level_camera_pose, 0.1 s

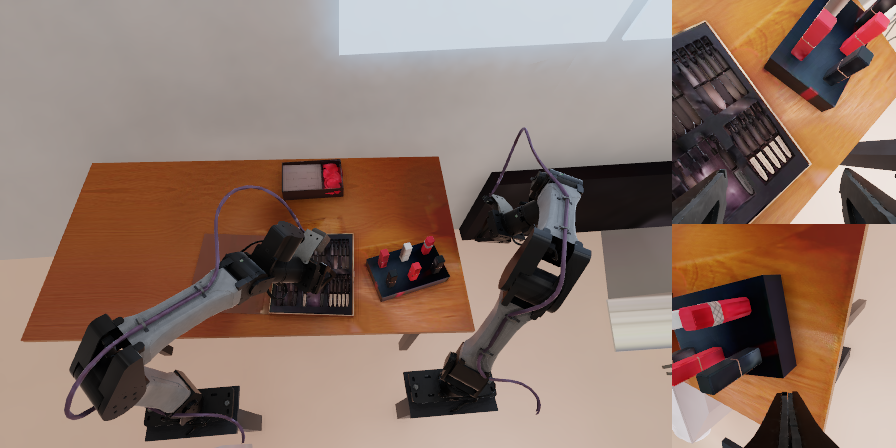R 368 842 451, -50 86 6, 86 49 10, 0. L -38 807 347, 60 74 30, 72 -34 -60, 57. Camera 986, 0 86 51, 100 1 0
R592710363450586506586549510000 L490702337560574530572466440057

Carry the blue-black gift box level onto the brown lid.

R590714362441581500580559510000 L502706337569568525562463430056
